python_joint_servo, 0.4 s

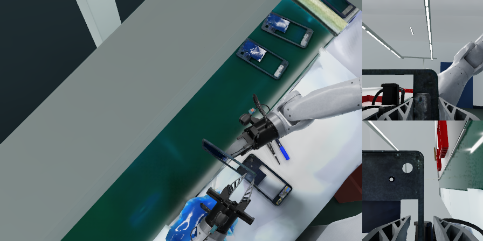R joints -43 -41 -7 -85 138 25 43, 382 7 168, 27 96 5, -9 8 -99, 20. L joints 61 -38 -10 -85 -79 -50 -59, 297 23 213, 12 -92 38, -99 -9 8, 22. Camera 331 253 1390, 17 -19 -97, -75 -66 0
right.servo_j([-0.742, -0.716, -0.116, -1.489, 2.412, 0.431, 0.749])
right.gripper.move(0.020)
left.servo_j([1.065, -0.668, -0.181, -1.491, -1.382, -0.881, -1.036])
left.gripper.move(0.022)

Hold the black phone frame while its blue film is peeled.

right.servo_j([-0.746, -0.746, -0.113, -1.482, 2.415, 0.411, 0.744])
right.gripper.move(0.000)
left.servo_j([1.126, -0.677, -0.267, -1.491, -1.348, -0.846, -1.046])
left.gripper.move(0.000)
